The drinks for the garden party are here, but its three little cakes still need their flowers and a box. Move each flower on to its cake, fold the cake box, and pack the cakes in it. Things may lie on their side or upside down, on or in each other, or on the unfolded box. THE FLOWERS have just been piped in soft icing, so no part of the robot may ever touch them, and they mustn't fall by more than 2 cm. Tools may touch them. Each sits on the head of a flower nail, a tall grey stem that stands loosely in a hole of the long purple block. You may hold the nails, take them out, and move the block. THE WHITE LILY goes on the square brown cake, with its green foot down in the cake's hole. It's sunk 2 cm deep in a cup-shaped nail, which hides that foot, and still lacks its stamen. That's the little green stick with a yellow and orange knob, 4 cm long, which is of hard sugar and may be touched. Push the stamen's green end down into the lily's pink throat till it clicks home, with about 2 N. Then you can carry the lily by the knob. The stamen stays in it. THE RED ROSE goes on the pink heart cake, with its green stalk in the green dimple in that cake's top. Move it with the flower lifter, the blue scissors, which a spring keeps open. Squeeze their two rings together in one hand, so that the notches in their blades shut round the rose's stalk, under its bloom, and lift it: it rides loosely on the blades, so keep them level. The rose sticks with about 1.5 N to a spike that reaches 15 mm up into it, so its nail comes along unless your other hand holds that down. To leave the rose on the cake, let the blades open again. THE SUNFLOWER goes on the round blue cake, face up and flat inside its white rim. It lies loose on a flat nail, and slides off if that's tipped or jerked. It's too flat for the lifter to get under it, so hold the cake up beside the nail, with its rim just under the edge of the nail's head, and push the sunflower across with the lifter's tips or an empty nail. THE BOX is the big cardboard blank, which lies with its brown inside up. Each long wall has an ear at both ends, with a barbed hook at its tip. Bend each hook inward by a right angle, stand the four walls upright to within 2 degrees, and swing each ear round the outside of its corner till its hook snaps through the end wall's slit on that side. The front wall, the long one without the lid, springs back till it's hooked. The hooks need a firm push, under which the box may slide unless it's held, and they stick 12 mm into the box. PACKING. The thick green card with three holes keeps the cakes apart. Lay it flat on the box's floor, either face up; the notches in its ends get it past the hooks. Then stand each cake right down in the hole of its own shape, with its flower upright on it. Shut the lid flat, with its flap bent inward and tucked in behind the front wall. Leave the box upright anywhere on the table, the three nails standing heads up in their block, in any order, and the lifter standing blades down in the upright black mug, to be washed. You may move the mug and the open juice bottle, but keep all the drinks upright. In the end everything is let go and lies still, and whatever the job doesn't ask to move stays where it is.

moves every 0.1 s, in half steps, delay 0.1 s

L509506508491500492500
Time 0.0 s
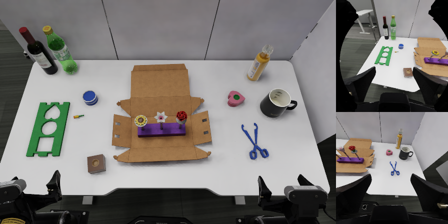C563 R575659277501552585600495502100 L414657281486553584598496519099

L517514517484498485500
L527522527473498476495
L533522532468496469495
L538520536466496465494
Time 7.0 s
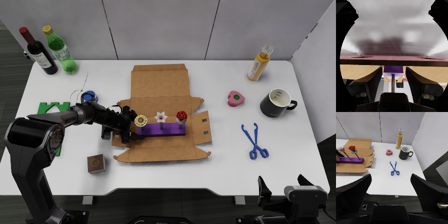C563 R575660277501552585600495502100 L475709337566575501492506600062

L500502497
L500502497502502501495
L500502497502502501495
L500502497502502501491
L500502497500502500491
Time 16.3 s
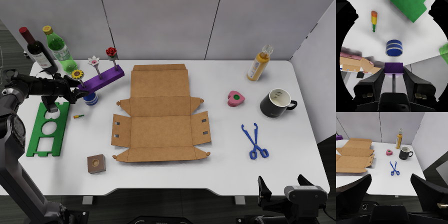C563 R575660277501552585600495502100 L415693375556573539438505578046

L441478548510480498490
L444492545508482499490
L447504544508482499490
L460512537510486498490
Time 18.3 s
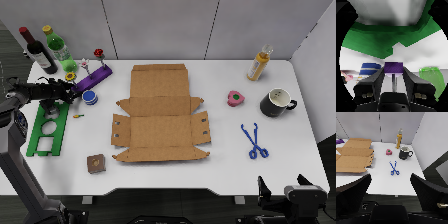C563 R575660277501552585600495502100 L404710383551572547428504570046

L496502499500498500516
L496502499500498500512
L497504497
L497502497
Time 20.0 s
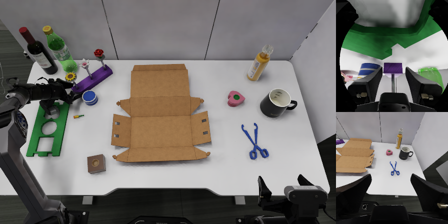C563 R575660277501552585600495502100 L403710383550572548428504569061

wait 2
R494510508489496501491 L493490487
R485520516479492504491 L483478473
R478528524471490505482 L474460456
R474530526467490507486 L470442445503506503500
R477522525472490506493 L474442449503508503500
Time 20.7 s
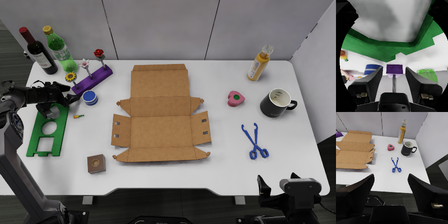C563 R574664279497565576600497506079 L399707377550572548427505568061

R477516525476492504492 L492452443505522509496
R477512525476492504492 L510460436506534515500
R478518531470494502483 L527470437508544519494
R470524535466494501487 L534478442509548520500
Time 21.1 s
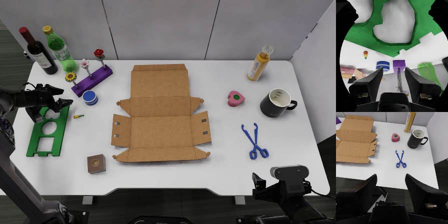C563 R570668283492577563599501511065 L398701368552574543436500577056

R472524534469496501485 L537484448508548522494
R479520532473500499491 L539486449508550522495
R480522535473500496484 L540486450508550522494
R473526537471498497487 L543486450508550522500
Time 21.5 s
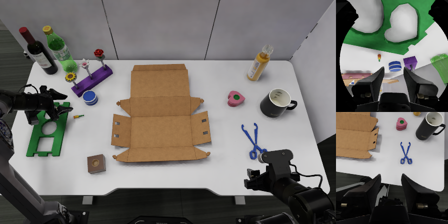C563 R567673287492588546599502513045 L403700360552578534457490590049

R470528537470500499482 L543486450508550522494
R470530537473500499487 L543486450508550522495
R471526536477502500485 L543486450509550520493
R471524533480502499491 L541486449509550520495
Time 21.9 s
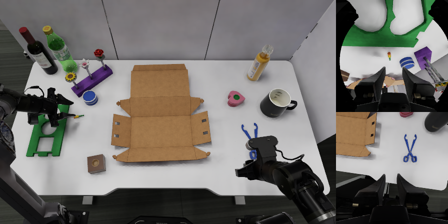C563 R563678292494595530599502513023 L409699353551583524482483597042

R468528536480504499485 L540488450508550522494
R464532538480504499489 L540488450508550522500
R466532536482506501493 L537488450508550522494
R468530536484506500500 L537488450508550522495
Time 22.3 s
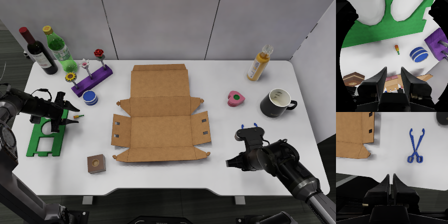C563 R558684298497599516599501511006 L415698345547587515510478597035

R470528535487506500494 L535488454510550523494
R470528535487506500500 L535490454510548523500
R466532536487508500500 L532490454510548523494
R462538541487508500500 L531490455510548523495
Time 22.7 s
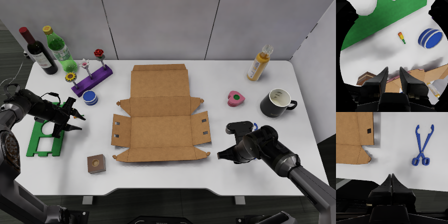C563 R554689303499600508600501508000 L422697337540591507536477590028

R463538540490508500500 L531490455510548523493
R464534538493508499500 L529490457512548523495
R476520524494506501500 L529492457512548523494
R486510514 L528492459512546523500
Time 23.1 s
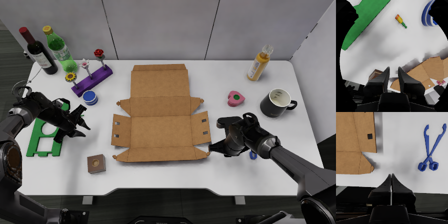C563 R550695308500600502600500504000 L428696329531595501560479577020

R492502507 L530490460512546523494
R493500505 L530490460512546523495
R495500503 L530490460512548523494
R495500503 L528490459512548523500
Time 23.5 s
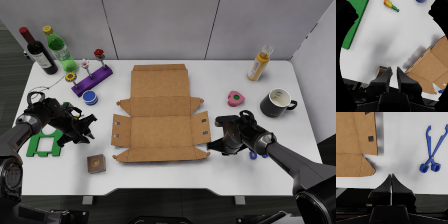C563 R549695309500600502600500504000 L433696321521598499579484558013

R495500503 L528490459512548523495
R495500503 L530490460511546522500
R495500503 L519492477509532515500
R496500502 L516492480509528515500
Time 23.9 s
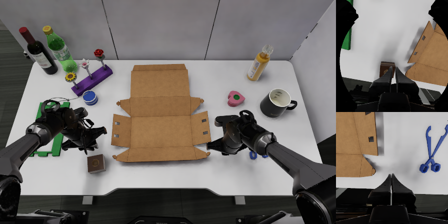C563 R549695309500600502600500504000 L438695313510599499593491536008

R496502502 L516490480509526515500
R496502502 L518490478509526515500
L511492486508518509500
L509492489507514508492
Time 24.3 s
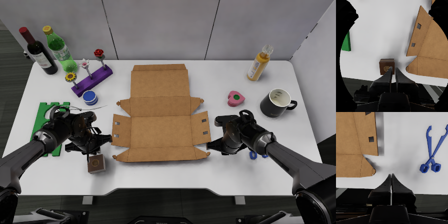C563 R549695309500600502600500504000 L441695310504600500597496523008

L509492492507514508492
L510492490507514508500
L509492489507514508500
L509492489507514508500
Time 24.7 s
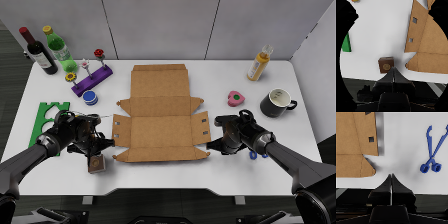C563 R549695309500600501600500504000 L442694307501600502599499516000

L509492489507514508500
L506494492506510505500
L503494497505506504500
L502494501
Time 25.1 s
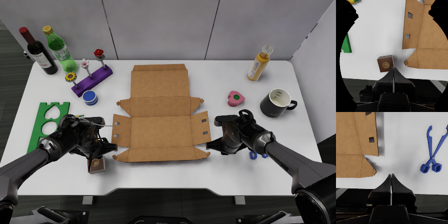C563 R549695309499600501600501503000 L443694305498600503600501510000

L500494503
L500494503
L500494503
L500492503
L500492503
L500494503
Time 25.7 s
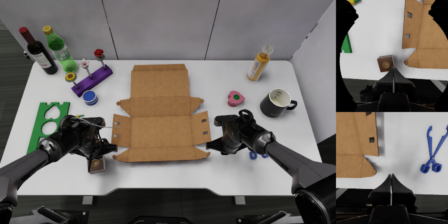C563 R549695309499600502600501503000 L444694306498600504600502509000

L500496503
L500496503
L500496503
L500496503
L500496503
L500496503
L502496501
hold
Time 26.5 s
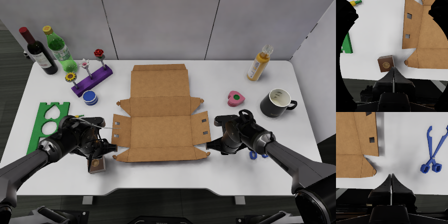C563 R549695309499600502600501503000 L443694306498600504600502509000

hold
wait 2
R498510499 L499514502
R497520500 L499528502
R491530498 L503552503
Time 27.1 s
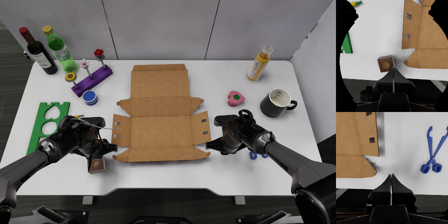C563 R548696310499600502600501503000 L444694306498600506600501509000

R488538496 L509574502
R481542492 L522566502
R475542493 L533550501
R465524495 L534528502
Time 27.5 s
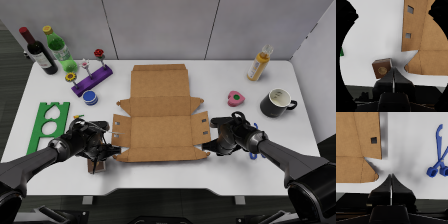C563 R545702310499600502600501503000 L447703306498600506600501509000

R461508497 L532516502
R460496499 L532504508
R462490503 L534496512
R469492501 L535494510
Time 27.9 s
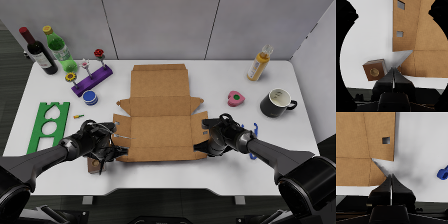C563 R537702311498600503600502503000 L452704307498600506600501509000

R475494496 L535496508
R487498494 L523500503
R495498493 L514504501
R521502493 L488504498
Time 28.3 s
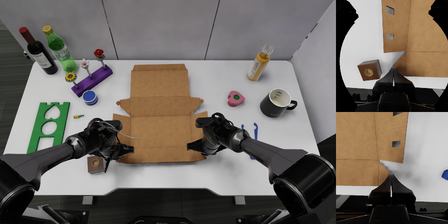C563 R533702311498600504600502503000 L456703308498600506600501509000

R542506493 L467502497
R567512497 L440500501
R587512503500500497500 L419498505
R578508509 L427498508
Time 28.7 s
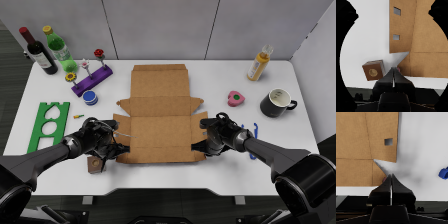C563 R541703310499600501600501502000 L448703308497600506600502509000

R550502537507498498500 L454502532501502498500
R524500563510496498500 L476504558
R512498584511496499500 L490506579504502498500
R510498564508496499500 L497506564
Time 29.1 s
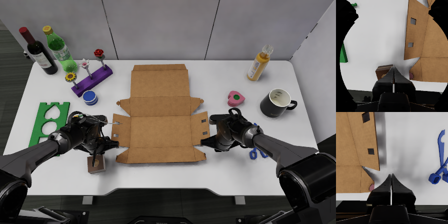C563 R546704318499600505600501501000 L442702316497600507600502509000

R510498564508496499500 L499508566503500500500
R508500570510496498500 L497510574503500500500
R506500585510496498500 L495510589504500498500
R508500563508496496500 L494508565
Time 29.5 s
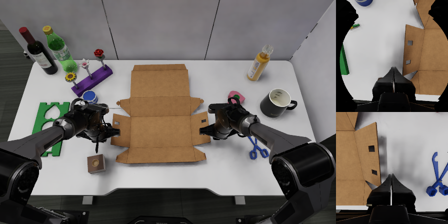C563 R545704330498600509600502501000 L443703328498599510600501509000

R510498564508496496500 L494508565502500501500
R511498570508496496500 L496510572502500501500
R509498584510496498500 L495510586
R511498560505496497500 L492508561
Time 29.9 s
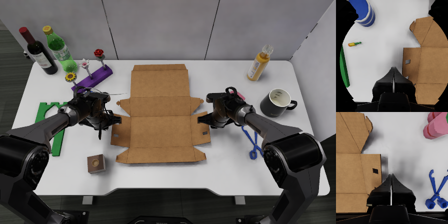C563 R544704342497599515600503502000 L443704340498599513600501509000

R512498558504498495500 L492508561500500500500
R511498566505498494500 L492510568502500501500
R511498578507498495500 L492510583503500500500
R515498555504496495500 L491510562
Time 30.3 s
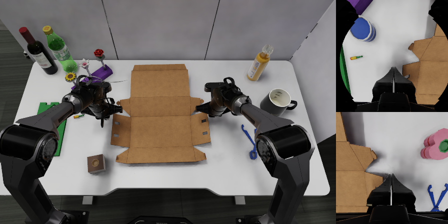C563 R543705354497598520600503501000 L443704351498599514600501509000

R501498552504496495500 L505510561502500501500
R488498557504498495500 L518510563
R488498544 L517508552
R475492516 L535502523500500500500
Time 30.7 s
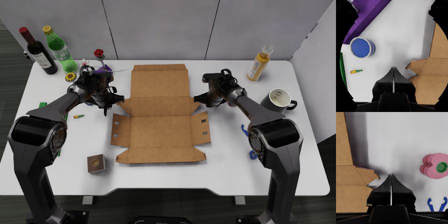C563 R542705364497597523600503502000 L444705362498599517600501509000

R455486492 L553496501
R448486484 L561494495
R453486485 L555496495
R475492490 L532502498
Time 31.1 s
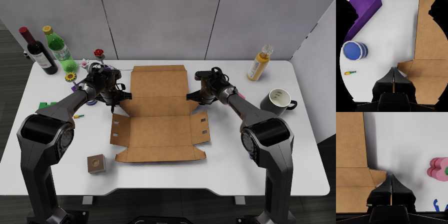C563 R534703363497597523600502502000 L453703361498599517600501509000

R492496494 L516506500
R520500498 L488510503
R542504503 L465512505
R567508500 L439518500
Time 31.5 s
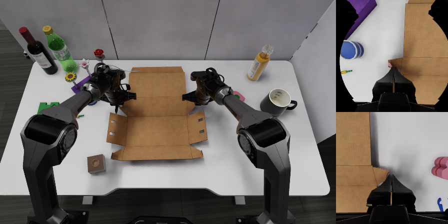C563 R532703363498597523600502502000 L454703361498599517600501509000

R589512497 L417522495
R581506498 L424518493
R560498474500498500500 L448510469
R538494446497498500500 L468506444
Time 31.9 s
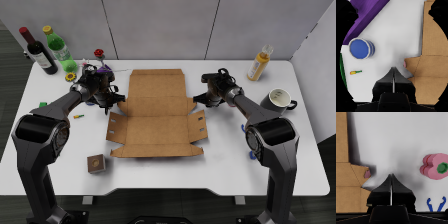C563 R545706361500598520600500501000 L441706359496599515600502509000

R527492424494496501500 L480506425
R521494422493498502500 L483506425
R519494431 L489504434
R515494443496500502500 L490502446
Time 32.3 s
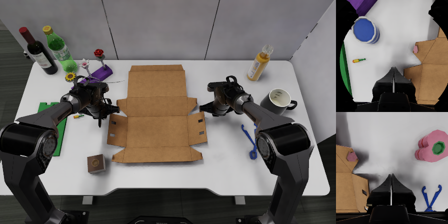C563 R548706348500599515600500503000 L439707346497599515600502509000

R512492453 L492502455
R509492463499498502500 L495502465
R508494471 L497502472
R507494475499500502500 L498502478
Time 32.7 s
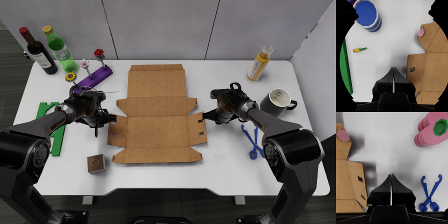C563 R550705342500599513600500503000 L437707339497599515600501509000

R506494479 L498502480
R505494481 L498502483
R506496479 L498502483
R506496479499500502500 L500502484
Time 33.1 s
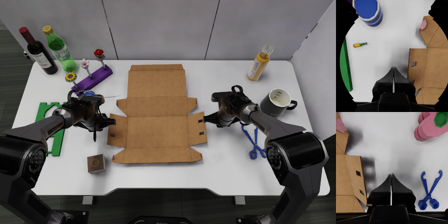C563 R551705338500599512600500503000 L437707336497599516600501509000

R505496484 L501502486
R503494490 L502502491
R503494493 L500502497
R504494495
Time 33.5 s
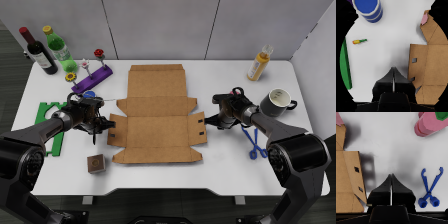C563 R551705337500599512600500503000 L437707334498599516600501509000

R504496495
R504496495
R503496497
hold
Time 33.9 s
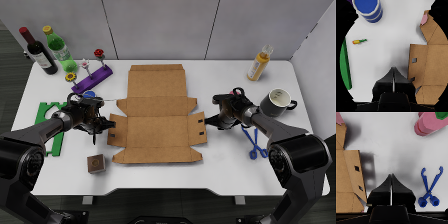C563 R551705337499599512600500503000 L437707334498599516600501509000

hold
hold
hold
hold
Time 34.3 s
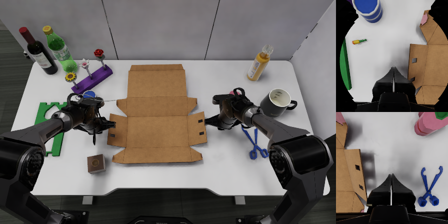C563 R551705336499599512600501503000 L437707334498599516600501509000

hold
R480500499 L502500501497502500500
R461500497 L500500503
R438500497500504500500 L517500504
R423500497 L533500506
R424496498 L552496506
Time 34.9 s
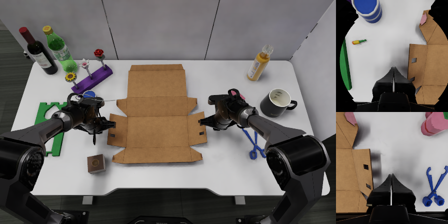C563 R543704336497599514600502502000 L439706334498599517600501508000

R434490496 L564494503
R448484494 L561478500
R453478495 L557464499
R444476496 L557464502
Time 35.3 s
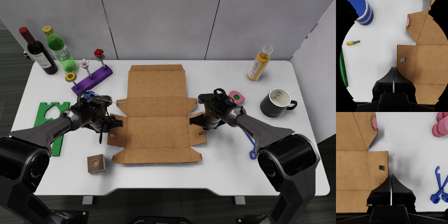C563 R537701336501599512600499501000 L445704334495599515600504508000

R436476497 L559468504502500494500
R431480496 L563474504503500493500
R428484496 L567478505503500493500
R428492496 L573482505502500494500
